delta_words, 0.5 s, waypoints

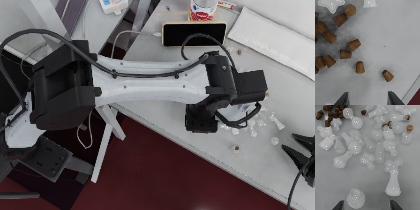R 313 750 111, -63 46 63, 70 -1 71, 34. L 95 747 171, 0 100 -5, -8 -5 -100, 29. Camera 795, 0 96 26, 100 0 0

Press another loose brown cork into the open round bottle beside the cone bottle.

R left 5 up 1 near 1 tipleft 2 close 1 L left 4 down 4 away 10 tipaway 2 ccw 1 tipleft 1 open 1
